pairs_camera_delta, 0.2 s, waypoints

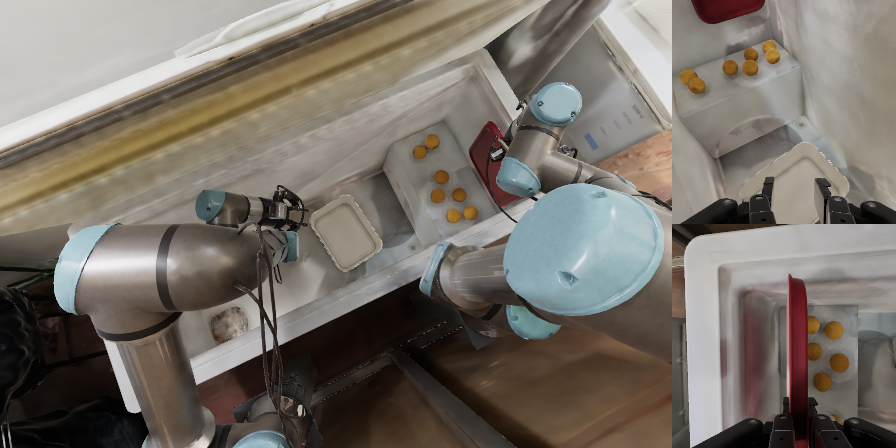R 434 -179 933, 17 9 98, -89 44 11, 12. L -98 -19 1090, 66 9 75, -6 100 -6, 37. Camera 1551, 0 -19 -98

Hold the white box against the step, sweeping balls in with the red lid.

R: grip=-12 | L: position x=+19 y=+4 z=+125 rotation rx=+4.8 ry=-4.3 rz=+16.8 grip=-1
